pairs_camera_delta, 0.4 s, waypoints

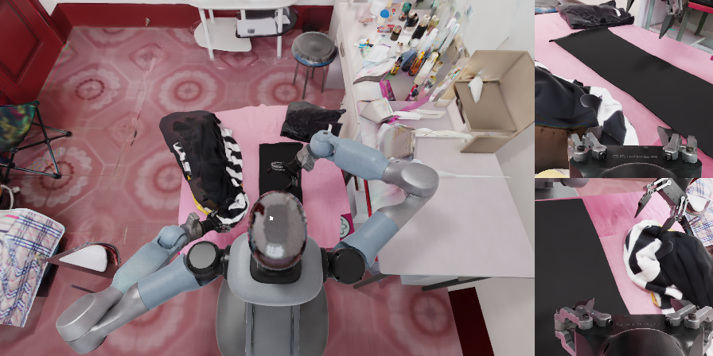R 28 23 1250, -62 51 59, -75 -60 -27, 104. L -152 167 1250, 65 -18 74, 67 60 -44, 77. Camera 1259, -1 -45 -89

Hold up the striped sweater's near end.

R: position x=-1 y=+0 z=+0 rotation rx=+0.0 ry=+0.0 rz=-0.1 | L: position x=+5 y=+6 z=+21 rotation rx=-0.6 ry=-1.0 rz=+0.8 grip=-22
